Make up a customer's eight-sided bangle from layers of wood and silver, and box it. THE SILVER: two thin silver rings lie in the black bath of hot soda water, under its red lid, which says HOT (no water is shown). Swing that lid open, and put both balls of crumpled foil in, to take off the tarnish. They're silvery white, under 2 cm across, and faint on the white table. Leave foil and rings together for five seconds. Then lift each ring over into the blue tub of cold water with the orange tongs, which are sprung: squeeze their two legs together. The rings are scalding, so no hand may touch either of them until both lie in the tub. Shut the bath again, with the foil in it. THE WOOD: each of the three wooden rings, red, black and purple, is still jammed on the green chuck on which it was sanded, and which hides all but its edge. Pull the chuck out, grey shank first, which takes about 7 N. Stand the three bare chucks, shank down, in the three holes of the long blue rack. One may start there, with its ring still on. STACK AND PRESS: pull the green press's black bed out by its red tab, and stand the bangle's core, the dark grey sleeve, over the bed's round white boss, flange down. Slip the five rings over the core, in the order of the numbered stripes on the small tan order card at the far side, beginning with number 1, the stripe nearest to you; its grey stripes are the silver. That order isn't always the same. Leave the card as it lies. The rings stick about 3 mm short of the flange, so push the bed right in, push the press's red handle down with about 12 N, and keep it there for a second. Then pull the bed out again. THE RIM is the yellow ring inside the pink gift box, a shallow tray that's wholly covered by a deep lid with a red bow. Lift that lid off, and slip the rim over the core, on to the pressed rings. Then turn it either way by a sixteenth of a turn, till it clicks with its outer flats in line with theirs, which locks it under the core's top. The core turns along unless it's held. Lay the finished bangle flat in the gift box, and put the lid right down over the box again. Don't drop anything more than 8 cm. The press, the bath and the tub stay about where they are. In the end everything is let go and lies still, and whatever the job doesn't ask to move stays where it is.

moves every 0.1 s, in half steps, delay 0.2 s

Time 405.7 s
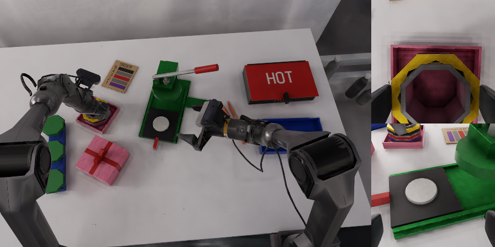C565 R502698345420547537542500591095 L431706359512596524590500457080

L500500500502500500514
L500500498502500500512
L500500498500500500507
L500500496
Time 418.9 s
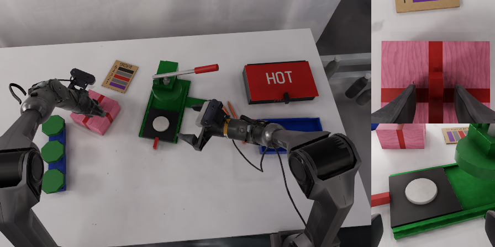C565 R502698345420547537542500591095 L430702359516593534590500456035

hold
L501462492
L501424486
L500394472
L501378464
L500414472
L497452484
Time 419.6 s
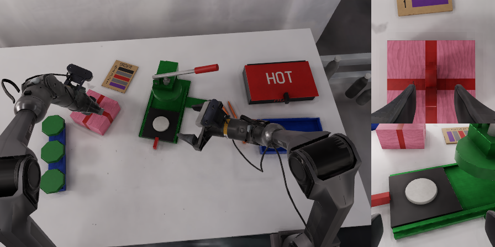C565 R502698345420547537542500591095 L431692357516593533589500455035

L494480494
L494486498
L494486498
L494486498
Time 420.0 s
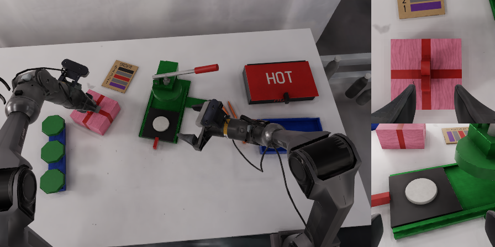C565 R502698345420547537542500591095 L431685354517593533589500455035

L496488500
L498490502
L500494500
hold
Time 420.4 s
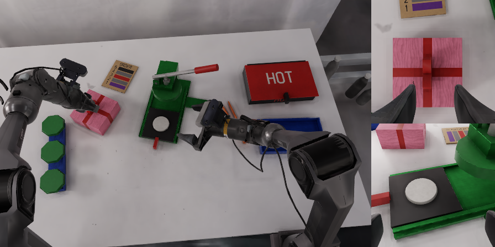C565 R502698345420547537542500591095 L431684354516593533590500456035

hold
hold
hold
hold
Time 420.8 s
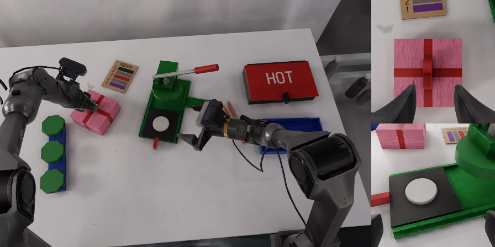C565 R502698345420547537542500591095 L431683354516593534590500456035

hold
hold
hold
hold
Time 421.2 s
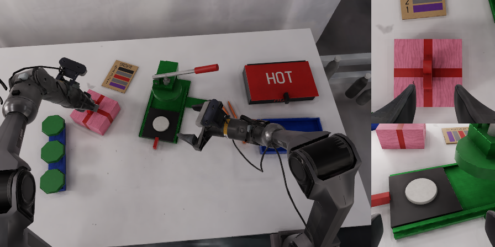C565 R502698345420547537542500591095 L431683354516593534590500456035

hold
hold
hold
hold
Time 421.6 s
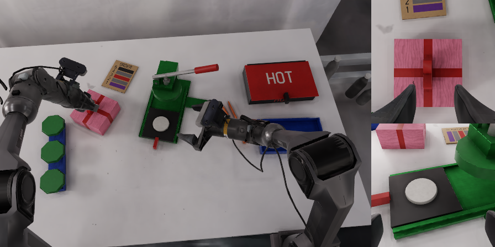C565 R502698345420547537542500591095 L431683354516593534590500456035

hold
hold
hold
hold
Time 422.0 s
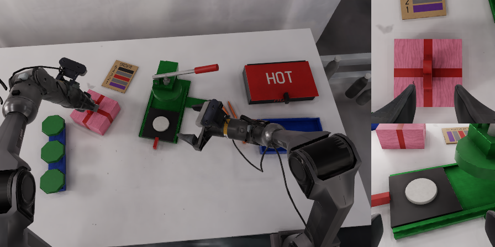C565 R502698345420547537542500591095 L431683354516593534590500456035

done
